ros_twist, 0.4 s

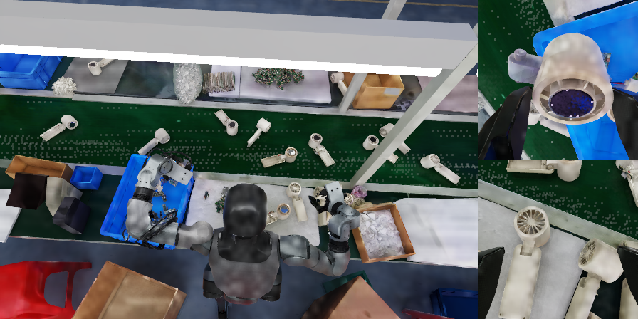R 241 -267 159, 72 34 -61, 43 -90 0, 82. L 268 281 196, 38 -10 -92, -83 40 -38, 55. Camera -189 15 1108, 50 3 -87, 10 -100 2

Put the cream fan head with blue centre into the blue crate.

right_twist: {linear: {x: 0.000, y: 0.000, z: 0.000}, angular: {x: 0.00, y: 0.00, z: 0.00}}
right_gripper: {position: 0.082}
left_twist: {linear: {x: -0.001, y: 0.082, z: -0.198}, angular: {x: 0.16, y: 0.38, z: -0.43}}
left_gripper: {position: 0.015}
